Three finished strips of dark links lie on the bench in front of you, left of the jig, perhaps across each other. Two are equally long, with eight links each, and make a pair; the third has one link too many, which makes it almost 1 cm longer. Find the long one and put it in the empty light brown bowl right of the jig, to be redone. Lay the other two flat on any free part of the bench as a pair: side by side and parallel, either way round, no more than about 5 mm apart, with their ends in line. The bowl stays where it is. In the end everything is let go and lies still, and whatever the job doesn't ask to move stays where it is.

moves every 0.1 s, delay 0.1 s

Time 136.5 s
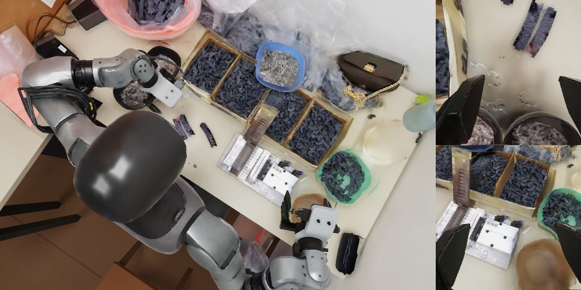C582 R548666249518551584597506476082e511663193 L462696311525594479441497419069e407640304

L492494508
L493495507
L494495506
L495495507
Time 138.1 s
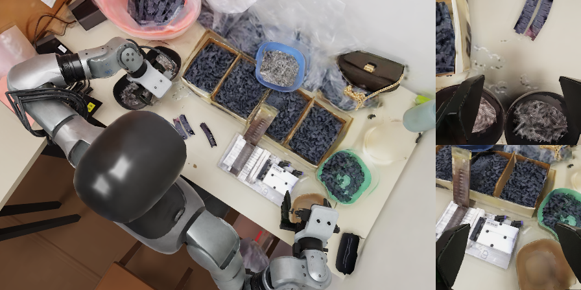C582 R548666249518551584597506476082e512663193 L457693315526594478441498420070e404635301

R500500501e501500501
R499501506501498501500e502501502
R497503512501496501500e504502504
R495505520502493502500e507504507
R492506526503491503500e509505510
R489508532503489504500e511505512
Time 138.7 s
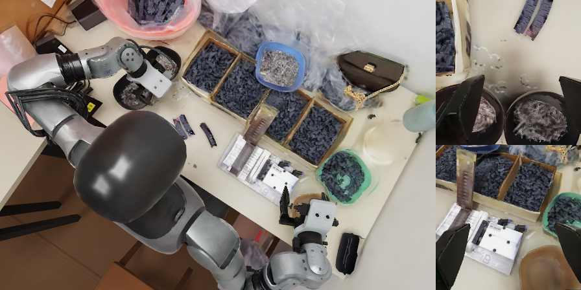C582 R547667253513550585598507481082e513664195 L457693315526594478441497420070e404635301

R485509537503487504500e513505514
R481509541503485504500e514505517
R476509544503483504500e516505519
R471509545502482504500e517504521
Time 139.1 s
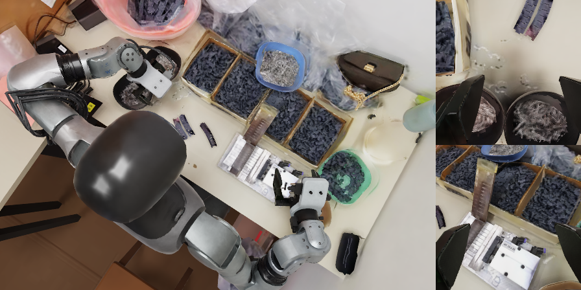C582 R542670266498547588599512496082e518666201 L457693315526594478441497420070e404635301

R466509545501481504500e517502523
R462509543500480503500e517501524
R458510541498479502500e517499525
R455511537497479501500e517498526
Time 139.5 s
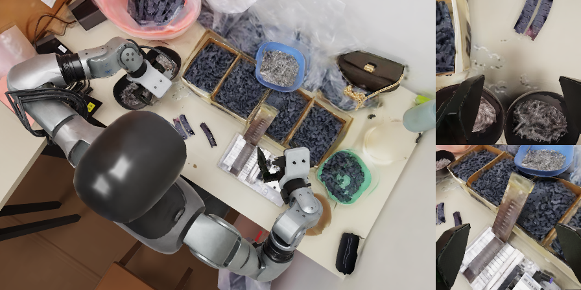C582 R530672281478545586597515518082e523667209 L457693315526594478441497420070e404635301

R453512532496479500500e516496527
R452514526495480499500e514495526
R453515521494480497500e514493526
R455517516493481496500e513492526
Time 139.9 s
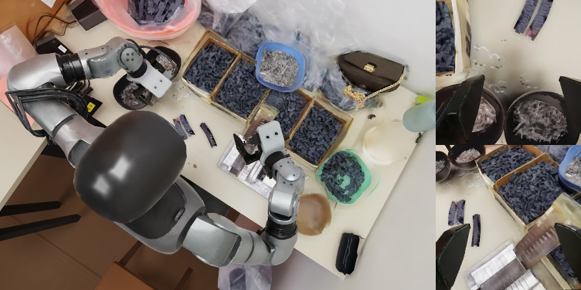C582 R514676291459549577591514539082e528666218 L457693315526594478441497420070e404635301

R458519510493482494500e512491525
R462520505492484493500e510490524
R467520500492485492500e509489523
R472521497492486492500e508488521
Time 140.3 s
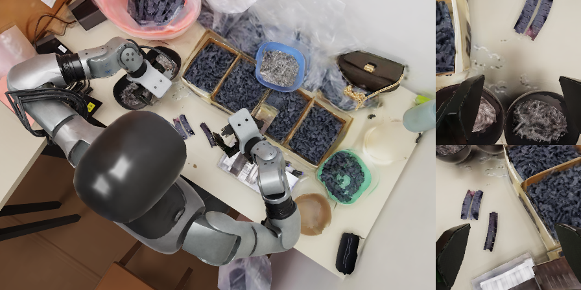C582 R500683294450559563582510556082e532662227 L457693315526594478441497420070e404635301

R478522494491488491500e507488519
R483520493492490491500e506488518
R487518492493491491500e505488516
R492517491494493491500e504489513
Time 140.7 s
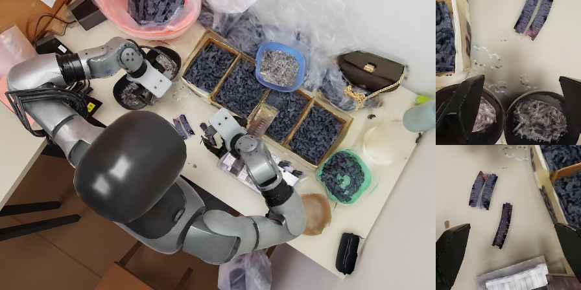C582 R492690292449570550575507566082e534658234 L457693315526594478441497420070e404635301

R495513493495494492500e503490512
R497510495496495493500e503492510
R499507496498496495500e502494508
R500504498499498497500e501496504
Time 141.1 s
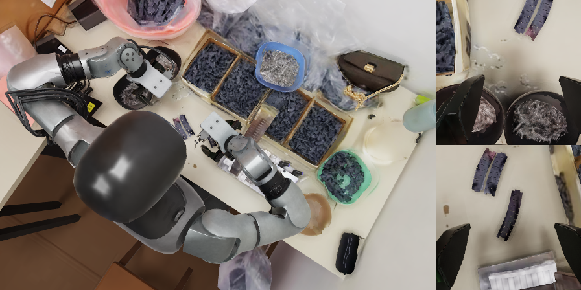C582 R491696289453578542571504571082e535656237 L457693315526594478441497420070e404635301

Re501497503
R498496503
R498496504
R499495504
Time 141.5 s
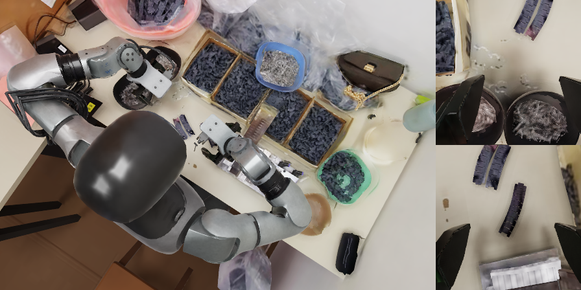C582 R491698288454579540570504571082e536655237 L457693315526594478441497420070e404635301

R499495504
R499497503
R500498502
R500498502
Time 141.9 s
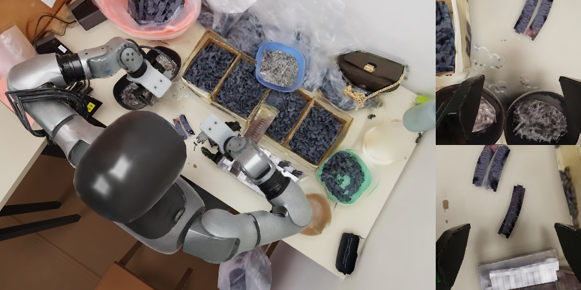C582 R491697288454579541570503571082e536655238 L457693315526594478441497420070e404635301

R500498502
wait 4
R500501501e499501501
R499503503500503500500e498504502
R498507505500506500500e495508504
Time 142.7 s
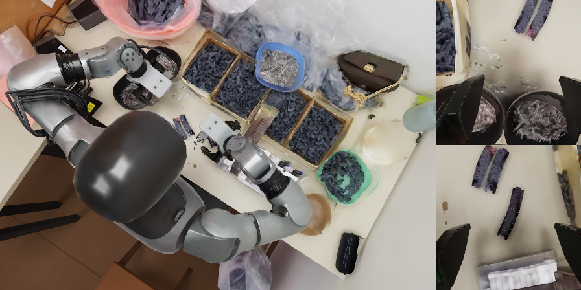C582 R491696289454579542570503571082e535655238 L457693315526594478441497420070e404635301

R498510506499510500500e493512504
R498514505498512500500e491515504
R498515505498513499500e489517504
R498516503498514499500e487518503
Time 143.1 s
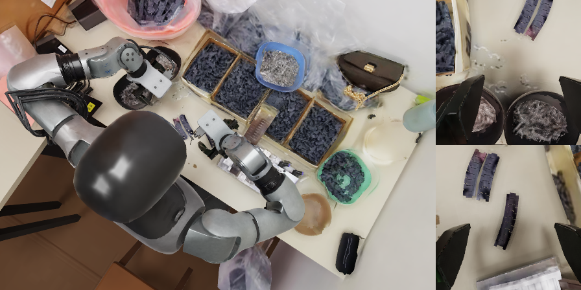C582 R490699292459578547577502563082e533659240 L457693315526594478441497420070e404635301

R497516501497513498500e486517503
R498516499496512498500e486516503
R497514498496510498500e486515503
R497512496496509498500e488513502
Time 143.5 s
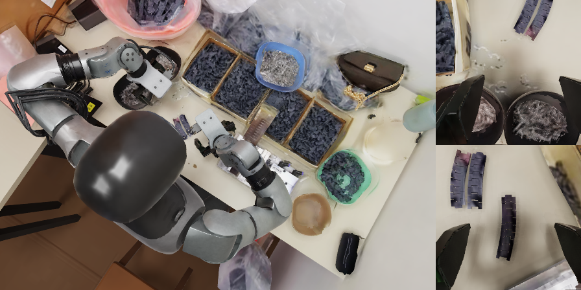C582 R489704294469580551586501550082e528665241 L457693315526594478441497420070e404635301

R497509496497506498500e490509502
R498507495497503498500e494506501
R498505496e496503500
R498503496
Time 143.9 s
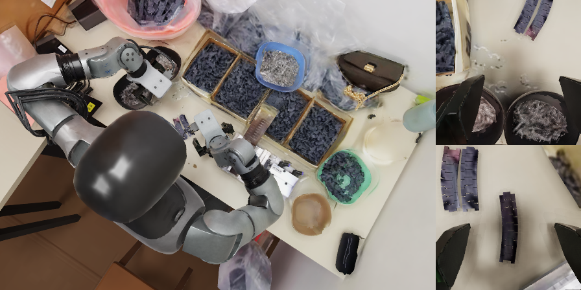C582 R489707294475582552590500544082e525668241 L457693315526594478441497420070e404635301

R498502496
R497502496
R498502496
R498502497
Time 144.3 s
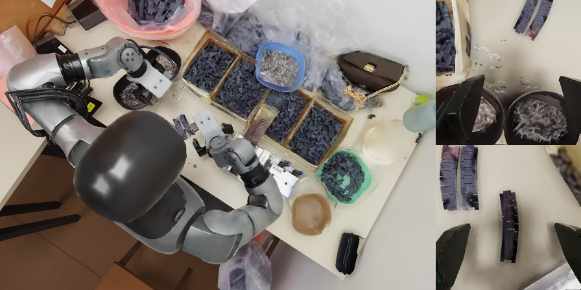C582 R489707293475582551590500544082e525668241 L457693315526594478441497420070e404635301

R498501498
R498501499
hold
hold
hold
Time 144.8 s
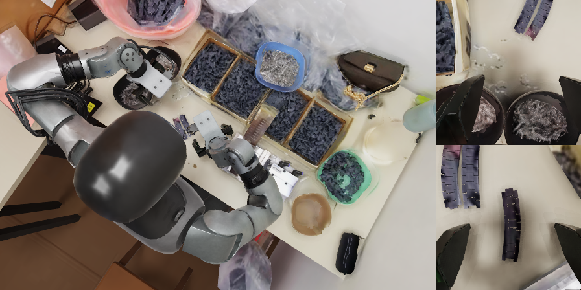C582 R489708293475583550590500544082e524668241 L457693315526594478441497419070e404635301

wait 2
R500500500500500500488
R501500500500501500488
R501501500500501500481
R501501501500500501486e509491501
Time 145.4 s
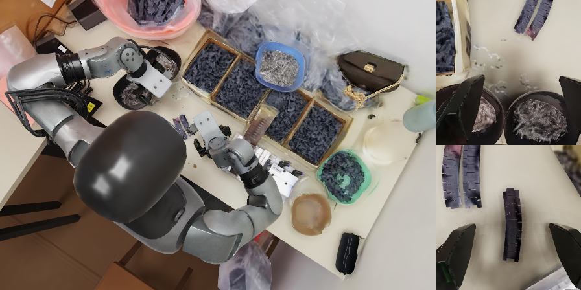C582 R488708292475583550590500544068e525668241 L457693315526594478441497419070e404635301

R501501501500500500480e511488502
R500502500500500500487
R497504499499500501484
R501504500500501500489
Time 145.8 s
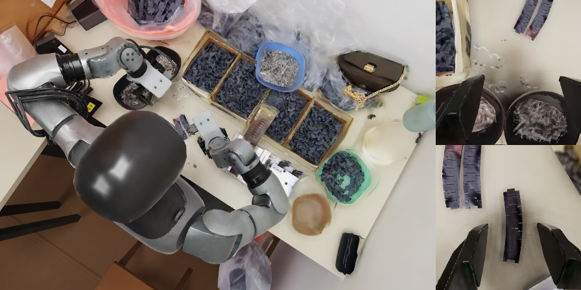C582 R488708293474582550590501544045e527666242 L457693315526594478441497419070e404635301

R503503501500501499494
R504504501e504495500
R503505500e504495500
R503505501
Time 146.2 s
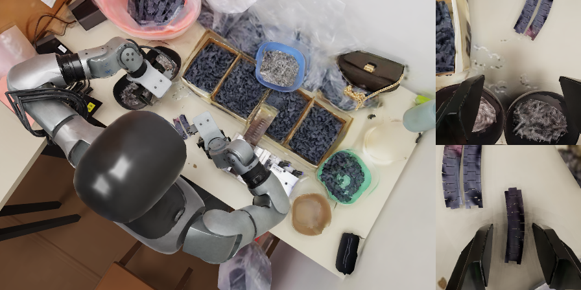C582 R488709292474583550590501544037e527665241 L457693315526594478441497419070e404635301

R501505501
R503505502
R503505502
R503505501
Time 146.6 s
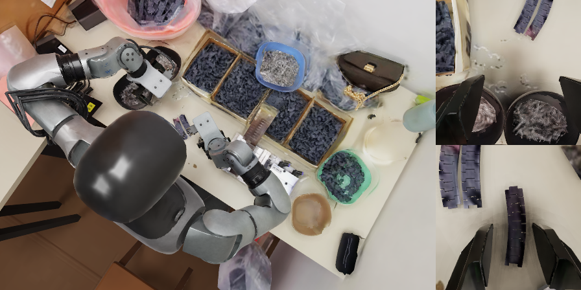C582 R488711292474582550590501544037e528665241 L457693315526594478441497419070e404635301

R503505500
R503504500
R503503500
R503502500
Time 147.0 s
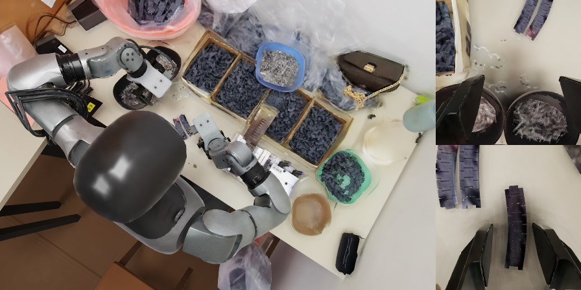C582 R488712293474582551590501544037e528665241 L457693315526594478441497419070e404635301

R503502500
R503502500
R503502499499501499463
R503502499499500499463
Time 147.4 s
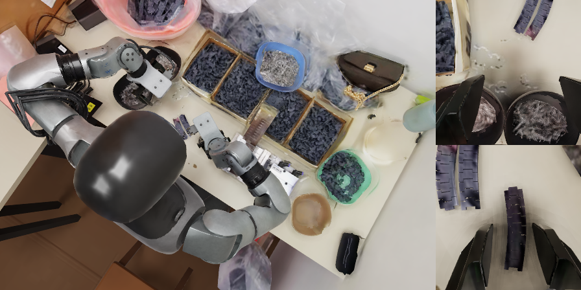C582 R488712293475582551590501544030e528665241 L457693315526594478441497419070e404635301

R501502498499500500477
R501502498499500500480
R500501498499500500480
R500502498499500500480
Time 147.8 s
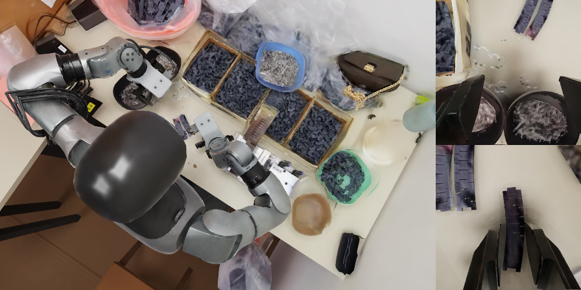C582 R488712293475582552590500543021e528665241 L457693315526594478441497419070e404635301

R500501498
R501499499
R500499498
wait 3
R499499500500498500490e501498501
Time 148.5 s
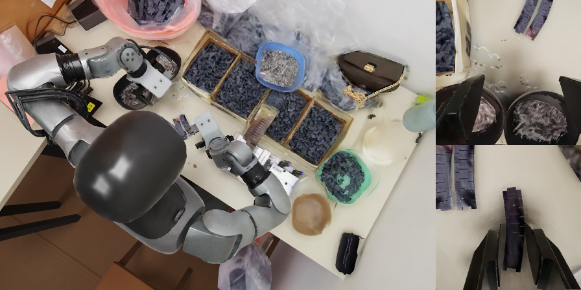C582 R489712293475582551590500543021e528665241 L457693315526594478441497419070e404635301

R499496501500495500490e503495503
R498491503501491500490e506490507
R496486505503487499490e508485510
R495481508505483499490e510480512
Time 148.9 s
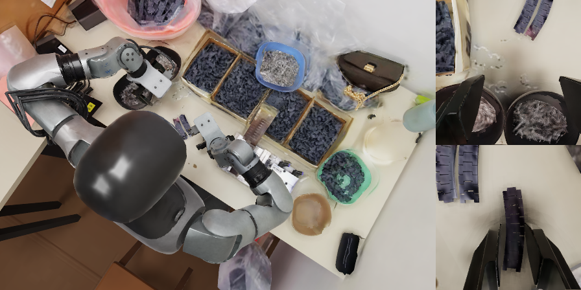C582 R489711292472584548587501549021e529663243 L457693315526594478441497419070e404635301

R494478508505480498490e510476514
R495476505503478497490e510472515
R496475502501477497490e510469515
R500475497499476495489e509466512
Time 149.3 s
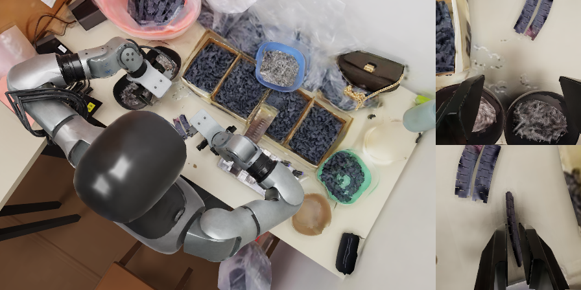C582 R487704293464584542573497568005e532654247 L457693315526594478441497419070e404635301

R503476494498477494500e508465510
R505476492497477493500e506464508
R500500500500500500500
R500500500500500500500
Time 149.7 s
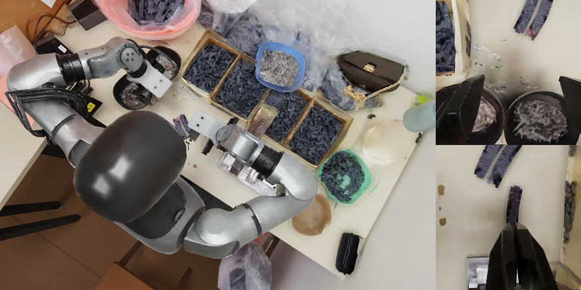C582 R489697290462588529554495584000e535643250 L457693315526594478441497419070e404635301

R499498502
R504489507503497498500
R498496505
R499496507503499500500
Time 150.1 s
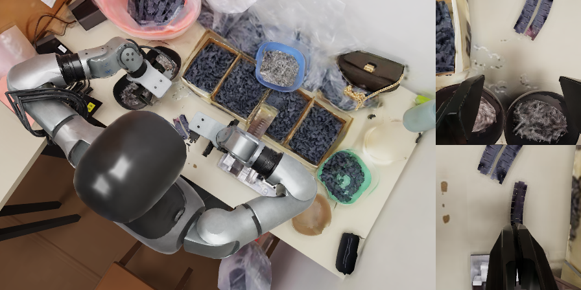C582 R489698288462589527555498584000e535644250 L457693315526594478441497419070e404635301

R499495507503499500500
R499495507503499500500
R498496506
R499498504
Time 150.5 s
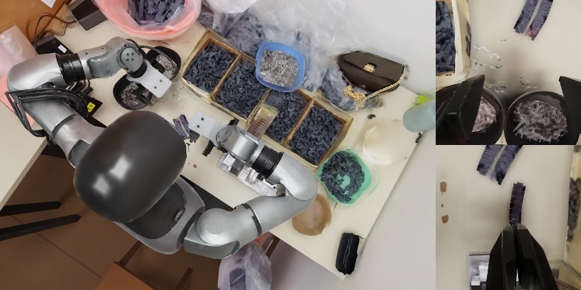C582 R489698289462588528554497584000e535643250 L457693315526594478441497419070e404635301

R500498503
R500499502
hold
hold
